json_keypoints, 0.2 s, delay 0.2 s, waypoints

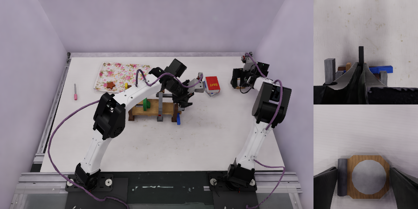R 546 -450 21, 76 10 -64, 13 -99 0, 78. L 335 -120 129, -3 -70 -71, -100 3 1, 7. Camera -189 24 952, 53 -1 -85, 0 -100 0
{"right": {"points": [454.6, -461.4, 97.6, 539.8, -401.5, 20.5, 552.2, -498.2, 20.9]}, "left": {"points": [338.1, -35.6, 214.8, 321.3, -119.5, 129.7, 347.9, -120.3, 129.3]}}

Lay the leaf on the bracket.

{"right": {"points": [454.3, -461.5, 97.7, 541.9, -421.7, 20.6, 549.2, -477.9, 20.7]}, "left": {"points": [337.6, -36.5, 208.3, 324.5, -120.6, 123.1, 344.5, -121.1, 122.9]}}
